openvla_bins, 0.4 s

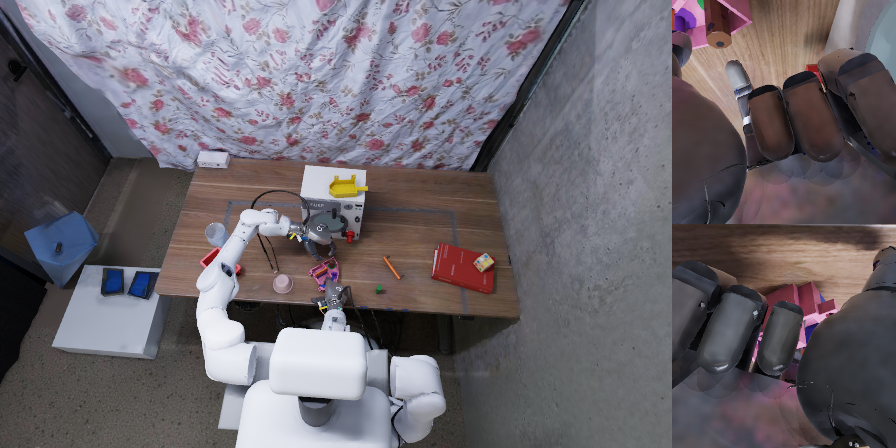R -60 280 1428, -31 39 87, -56 67 -49, 73, tips -74 -120 233, -73 -208 232, -25 -141 141, -5 -144 132, 11 -151 128. L -43 129 1428, 10 66 75, 85 -45 29, 29, tips -70 144 216, -71 185 220, -35 149 125, -21 153 116, -2 162 108. Camera 1383, 2 -52 -86

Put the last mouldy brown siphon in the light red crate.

128 128 128 128 128 128 206 128 128 128 128 128 128 128 128 128 128 128 128 128 128 128 145 140 149 131 128 129 86 128 128 128 128 128 128 128 128 128 128 128 128 128 128 128
